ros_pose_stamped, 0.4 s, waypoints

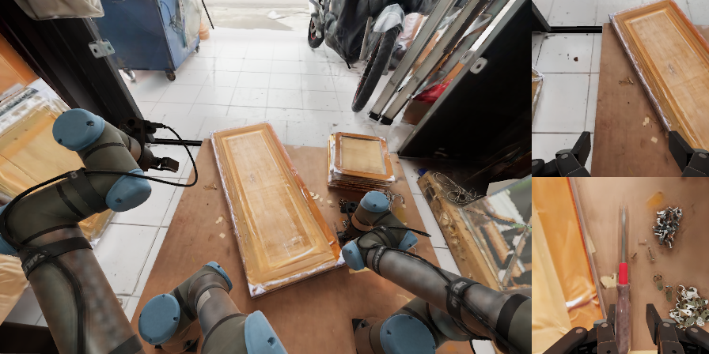R 343 -286 57, 0 -1 -100, 21 -98 1, 36. L 370 397 436, 49 0 -87, 2 -100 0, 87. Camera -60 40 954, 63 4 -77, 7 -100 0
right_pose: {position: {x: 0.3432, y: -0.2862, z: 0.0566}, orientation: {x: 0.994, y: 0.106, z: -0.001, w: 0.003}}
right_gripper: {position: 0.0364}
left_pose: {position: {x: 0.3700, y: 0.3975, z: 0.4365}, orientation: {x: 0.968, y: 0.008, z: 0.251, w: 0.000}}
left_gripper: {position: 0.0872}

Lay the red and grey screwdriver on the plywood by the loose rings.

right_pose: {position: {x: 0.3475, y: -0.2828, z: 0.0573}, orientation: {x: 0.995, y: 0.102, z: -0.001, w: 0.003}}
